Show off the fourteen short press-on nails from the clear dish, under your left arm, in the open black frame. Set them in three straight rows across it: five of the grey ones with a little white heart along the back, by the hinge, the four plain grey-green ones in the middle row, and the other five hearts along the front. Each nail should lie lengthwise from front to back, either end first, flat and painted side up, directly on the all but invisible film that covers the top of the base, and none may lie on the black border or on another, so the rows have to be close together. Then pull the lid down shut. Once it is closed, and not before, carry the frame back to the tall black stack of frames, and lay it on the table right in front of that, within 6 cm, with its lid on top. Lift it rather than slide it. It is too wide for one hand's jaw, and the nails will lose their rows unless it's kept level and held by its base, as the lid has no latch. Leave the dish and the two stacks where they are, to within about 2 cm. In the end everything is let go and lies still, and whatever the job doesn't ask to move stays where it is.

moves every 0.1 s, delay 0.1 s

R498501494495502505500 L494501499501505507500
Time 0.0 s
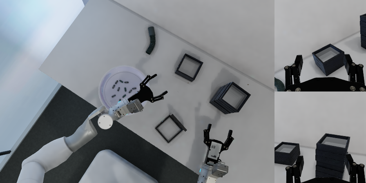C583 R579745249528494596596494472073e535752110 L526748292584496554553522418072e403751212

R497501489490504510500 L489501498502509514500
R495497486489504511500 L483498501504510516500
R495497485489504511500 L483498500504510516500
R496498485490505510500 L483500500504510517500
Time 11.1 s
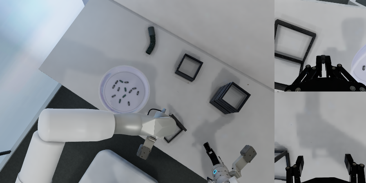C583 R576765225509592537563523426073e583710121 L519771251499600501410499545006e449668249

L509510490499517499500
L506510493500514499500e503514502
L504509495500511500500e502514502
L503505495499506500500
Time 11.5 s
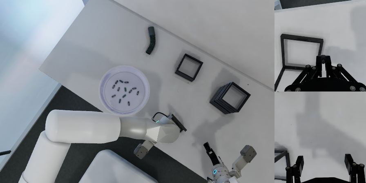C583 R576765225509592537563523426073e583710121 L522775248499600501423498564006e452672248

L503504498499505499500
L503505498499507499500
L502506498500508500500
L502507498500508500500
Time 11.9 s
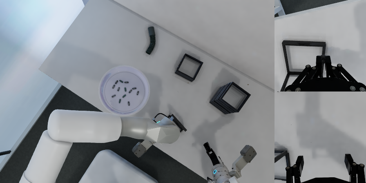C583 R576765225509592537563523426073e583710121 L522777248499600501430499571006e452675248

L502507498500507500500e498513503
L501504499500503500500e497511503
hold
hold
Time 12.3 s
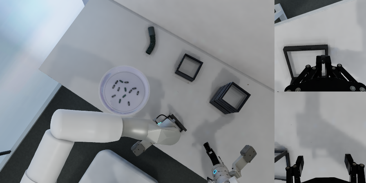C583 R576765225509592537563523426073e583710121 L523779247499600501436499577006e453678249

L500499502
L500499502
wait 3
L504503502
L508508503
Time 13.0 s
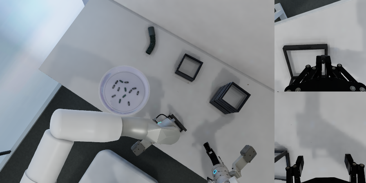C583 R576765225509592537563523426073e583710121 L523779248499600501435499576006e453678249

L509512501499499500500
L507514500
L504512500
L502511498e500515501
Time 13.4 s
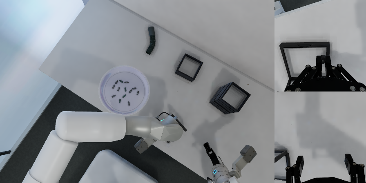C583 R576765225509592537563523426073e583710121 L526783249500600500434499575006e455682248

L501507498e498514502
L500505497
L500502500500499500514
L500501500500499500506
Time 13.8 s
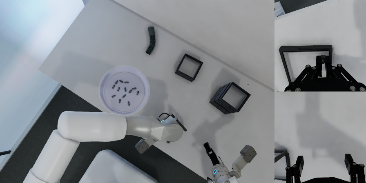C583 R576765225509592537563523426073e583710121 L526786248499600500434499575008e455686248

hold
hold
hold
hold
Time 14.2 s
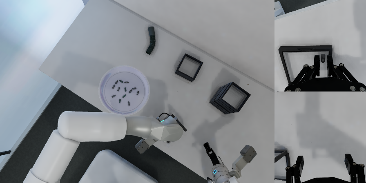C583 R576765225509592537563523426073e583710121 L526786248499600500434499575013e455686248

hold
L499494501
L498488502
L490480509501492500500
L483475514501484500500
L477477520501482499500
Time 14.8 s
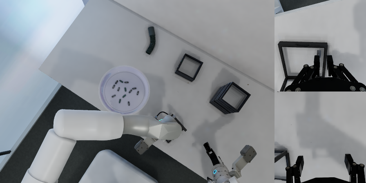C583 R576765225509592537563523426073e583710121 L524781250499600500427499569013e452683249

L475482521500483499500
L480489515500489500500
L480492516500489500500
L474492518500485500500e479485504
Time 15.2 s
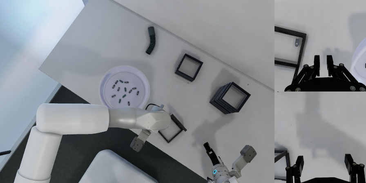C583 R576765225509592537563523426073e583710121 L515775257500600500414500551013e442677253

L478494517501488501500e485483502
L479496518501489501500
L475498519500485500500
L478498517500488500500
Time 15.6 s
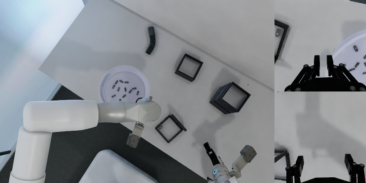C583 R576765225509592537563523426073e583710121 L506773264499600500406499533013e435673254

L478502516500488500500
L475507518500486500500e483496502
L478507515500489500500e487496501
L485510511501490500500
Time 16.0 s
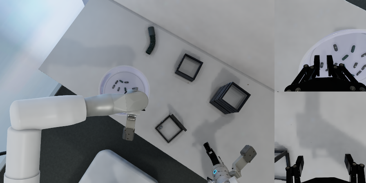C583 R576765225509592537563523426073e583710121 L497774270500600500401500515013e428673256

L489513508500490500500
L490515505499492501500
L492513505500493500500
L493511504500494500500
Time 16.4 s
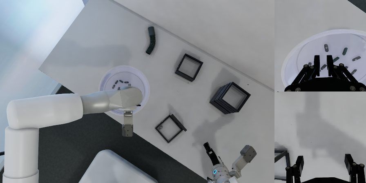C583 R576765225509592537563523426073e583710121 L493779274499600500400499502013e425674256

L495506502
L498505501500496500500
L499507501500494500500
L499508500500493500500
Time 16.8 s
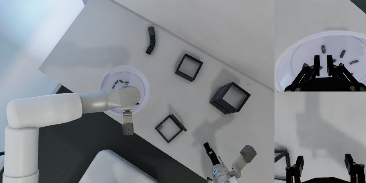C583 R576765225509592537563523426073e583710121 L491781275499600500400499495013e425676256

L499508500500493500500
L500508500500493500500e498510501
L500506500500495500500e498508501
L500503499
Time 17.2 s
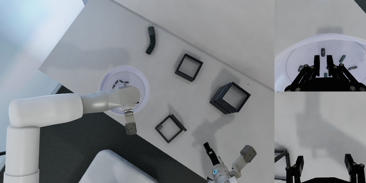C583 R576765225509592537563523426073e583710121 L491784275499600500401499485013e425678257

hold
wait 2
L501505500
L501510500
L501510499
